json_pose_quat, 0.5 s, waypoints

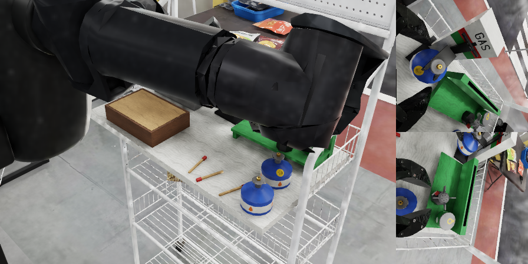R 446 -294 143, 64 17 -75, 25 -97 -1, 48. L 542 -66 113, 45 -54 -71, -76 -65 1, 89. Camera -295 -693 720, 61 55 -57, 67 -75 0
{"right": {"position": [0.446, -0.294, 0.143], "rotation": [0.048, -0.928, -0.115, -0.352], "gripper": 0.048}, "left": {"position": [0.542, -0.066, 0.113], "rotation": [0.161, 0.841, -0.386, 0.342], "gripper": 0.089}}

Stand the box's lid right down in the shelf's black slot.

{"right": {"position": [0.446, -0.294, 0.146], "rotation": [0.047, -0.926, -0.116, -0.355]}, "left": {"position": [0.543, -0.066, 0.114], "rotation": [0.160, 0.842, -0.386, 0.342], "gripper": 0.090}}
